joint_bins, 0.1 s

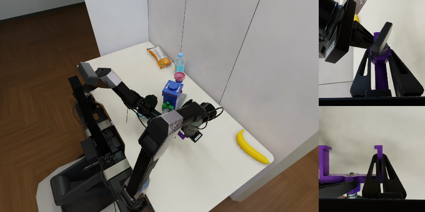R joints 6 115 -95 64 11 -2, 334 -249 70, 10 21 -97, 21 -96 -19, 8. L joints -62 134 -91 -22 1 60, 293 -212 94, 46 -81 -35, -57 3 -82, 28. Camera -15 -563 831, 34 54 -77, 85 -53 0

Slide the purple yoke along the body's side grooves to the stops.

128 128 128 128 128 128 55 128 128 127 129 128 128 0
